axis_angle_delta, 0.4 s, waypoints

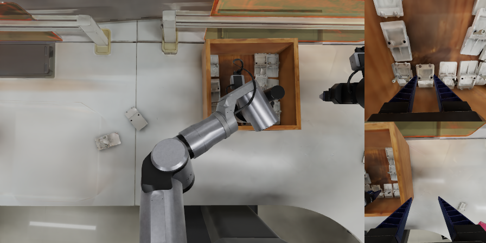R 419 -266 192, 17 0 -99, 1 -100 0, 71. L 383 12 34, 7 1 -100, 1 -100 -1, 44. Camera 303 204 952, 5 -2 -100, 0 -100 2

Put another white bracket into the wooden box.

right position: 0.0 0.0 0.0; rotation: -0.06 0.97 0.24 1.0; gripper: 7.2
left position: -0.1 0.0 -0.1; rotation: -0.50 -0.54 0.68 0.7; gripper: 5.9
